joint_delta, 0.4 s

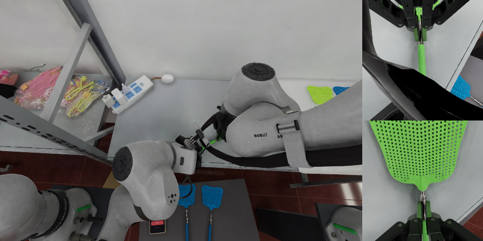R joints 55 21 0 -133 16 153 97, 290 -48 26, -10 7 -99, -81 -58 5, 8. L joints 22 -70 -110 -149 -136 137 71, 229 38 32, 32 -50 -80, -82 -58 3, 12. Camera 66 71 654, 42 6 -91, 7 -100 -3

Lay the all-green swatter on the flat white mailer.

R484483517483529527470492 L477489496487472514512515
